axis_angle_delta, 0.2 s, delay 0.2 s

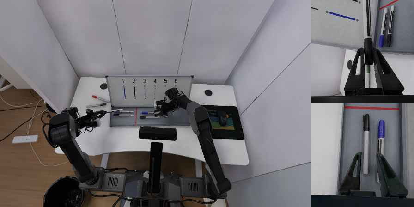R 403 18 69, -7 71 -70, 99 11 0, 25. L 333 334 153, 69 -61 -39, -60 -20 -77, 15. Camera -109 5 1059, 51 2 -86, 8 -100 3

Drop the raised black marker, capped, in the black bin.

right position: -0.1 0.0 -0.4; rotation: -0.67 0.00 0.75 0.3; gripper: 2.5
left position: -6.0 11.6 -0.3; rotation: -0.09 0.32 0.94 20.0; gripper: 0.0
